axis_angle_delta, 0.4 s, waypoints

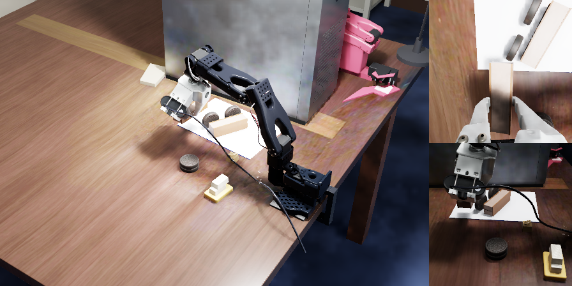R 282 -36 84, 18 -12 -98, -98 6 -18, 25. Camera -382 822 833, 45 -65 -62, -82 -57 0

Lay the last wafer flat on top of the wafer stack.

position: -3.1 -4.6 0.3; rotation: 0.08 0.16 -0.98 16.0; gripper: 2.1
